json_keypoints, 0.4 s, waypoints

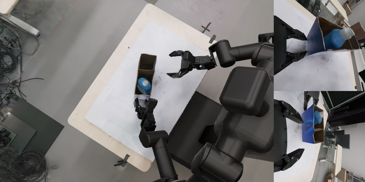R 371 -145 159, 74 33 -58, 40 -92 0, 108. L 385 96 40, 47 -50 -73, -87 -40 -28, 51. Camera 298 303 1442, 10 -17 -98, -85 -53 1
{"right": {"points": [281.5, -184.3, 229.0, 344.9, -86.5, 158.9, 396.4, -203.6, 158.8]}, "left": {"points": [328.6, 155.5, 127.2, 353.9, 81.4, 29.5, 416.0, 110.3, 49.8]}}

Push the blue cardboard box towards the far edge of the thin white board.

{"right": {"points": [281.4, -184.0, 228.9, 344.9, -86.3, 158.9, 396.4, -203.5, 158.9]}, "left": {"points": [365.1, 113.9, 128.5, 385.5, 38.3, 31.0, 448.8, 61.4, 51.8]}}
